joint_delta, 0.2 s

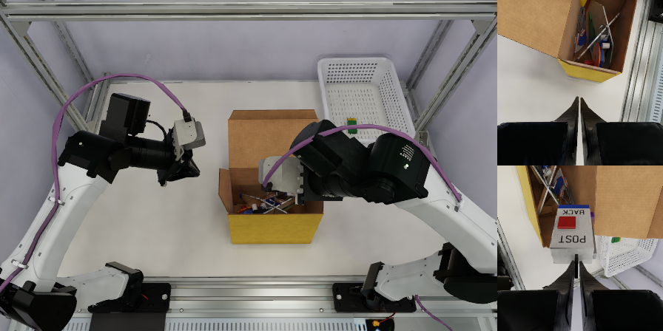R joints 62 76 103 -87 14 -35, 163 -126 342, 43 33 -84, 89 -2 45, 4. L joints -21 67 78 -61 42 39, 213 120 296, 20 -79 -58, -97 -25 0, 0. Camera -167 1 954, 51 1 -86, 0 -100 -1

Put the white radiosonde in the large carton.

R492513498467487502496 L501500499501504501500
